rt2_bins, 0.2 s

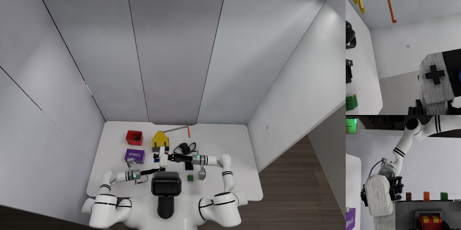R 298 -13 304, 9 100 3, -3 -3 100, 33. L 254 21 218, 15 -99 5, -23 2 97, 37. Camera -121 -16 1337, 57 -2 -82, -1 -100 1

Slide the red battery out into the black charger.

0 136 127 128 128 128 128 255 128 128 128 128 128 128 255
